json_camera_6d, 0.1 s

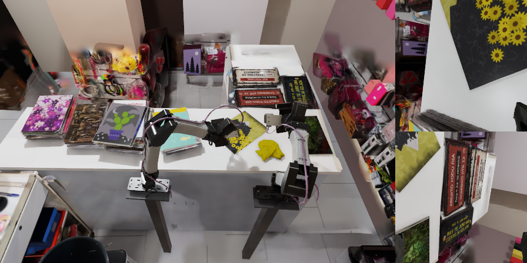R 394 -83 1263, -16 -32 94, -9 -94 -33, 90. L 124 -4 1354, 20 -16 97, 19 97 12, 89. Camera 1178, 0 -64 -77
{"right": {"position": [0.394, -0.083, 1.263], "rotation": [-0.984, 0.138, -0.117, -0.092, -0.939, -0.332], "gripper": 0.090}, "left": {"position": [0.124, -0.004, 1.354], "rotation": [0.961, -0.156, -0.228, 0.187, 0.975, 0.121], "gripper": 0.089}}

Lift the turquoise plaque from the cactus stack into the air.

{"right": {"position": [0.394, -0.083, 1.263], "rotation": [-0.984, 0.138, -0.116, -0.093, -0.938, -0.334], "gripper": 0.090}, "left": {"position": [0.065, -0.001, 1.368], "rotation": [0.864, -0.501, 0.043, 0.492, 0.860, 0.138], "gripper": 0.089}}
